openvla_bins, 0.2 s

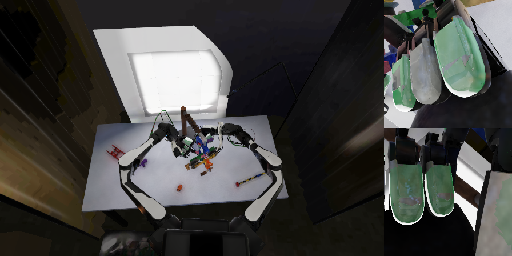R 35 90 1297, -90 26 -36, 44 38 -81, 17, tips 45 98 72, 49 54 77, 24 79 11, 36 79 -5, 51 78 -21. L 26 131 1268, 99 15 8, -15 57 81, 16, tips 21 -97 66, 22 -53 68, 16 -78 7, 32 -76 -5, 50 -74 -17. Camera 1306, 0 -56 -83

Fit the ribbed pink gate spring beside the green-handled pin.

128 128 128 128 128 128 0 128 128 128 128 128 128 128 128 128 128 128 128 128 128 128 130 127 127 128 124 121 0 128 128 128 128 128 128 128 128 128 128 128 128 128 128 128
